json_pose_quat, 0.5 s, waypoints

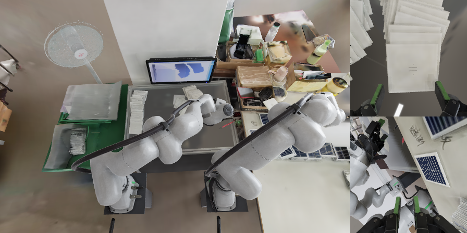R 289 -623 175, -1 88 -48, -42 -44 -80, 25. L 486 -272 16, 41 16 -90, 50 -86 7, 90. Camera -166 -30 1246, 46 0 -89, -2 -100 -1
{"right": {"position": [0.289, -0.623, 0.175], "rotation": [0.499, -0.840, 0.181, 0.114], "gripper": 0.025}, "left": {"position": [0.486, -0.272, 0.016], "rotation": [0.024, -0.939, -0.259, -0.223], "gripper": 0.090}}

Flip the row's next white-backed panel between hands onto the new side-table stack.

{"right": {"position": [0.289, -0.623, 0.174], "rotation": [0.501, -0.839, 0.180, 0.112]}, "left": {"position": [0.493, -0.271, 0.004], "rotation": [0.025, -0.940, -0.259, -0.221], "gripper": 0.091}}
